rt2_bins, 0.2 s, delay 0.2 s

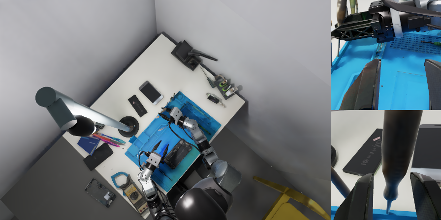R 382 -177 67, 94 26 -23, 22 -96 -17, 26. L 257 -62 131, 21 -95 -22, -98 -22 2, 33. Camera 245 -55 1079, 13 -14 -98, -72 -69 0

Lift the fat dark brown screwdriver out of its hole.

0 128 128 128 128 128 128 182 128 128 128 128 128 128 155
